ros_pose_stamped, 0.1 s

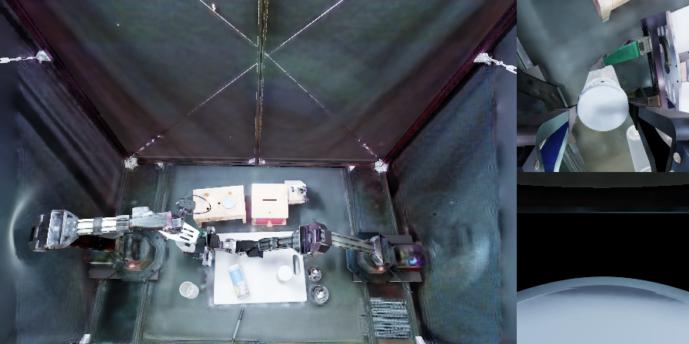R 32 281 63, 5 100 -4, -100 5 0, 48. L 33 277 150, 0 0 -100, -32 -95 0, 51. Camera -229 18 1237, 45 -2 -89, 1 -100 2
right_pose: {position: {x: 0.0317, y: 0.2807, z: 0.0629}, orientation: {x: -0.497, y: 0.523, z: 0.477, w: 0.502}}
right_gripper: {position: 0.0482}
left_pose: {position: {x: 0.0333, y: 0.2769, z: 0.1495}, orientation: {x: 0.987, y: -0.164, z: 0.000, w: 0.002}}
left_gripper: {position: 0.0511}

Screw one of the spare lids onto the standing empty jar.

right_gripper: {position: 0.0437}
left_pose: {position: {x: 0.0322, y: 0.2785, z: 0.1478}, orientation: {x: 0.987, y: -0.163, z: 0.001, w: 0.003}}
left_gripper: {position: 0.0106}
